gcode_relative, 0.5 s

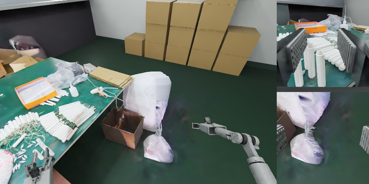R 611 -412 26, 75 4 -67, 3 -100 -2, 81. L 360 459 134, 91 42 4, 42 -91 1, 38. Base. Camera 57 1 755, 77 0 -63, -1 -100 0

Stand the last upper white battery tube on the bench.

M2
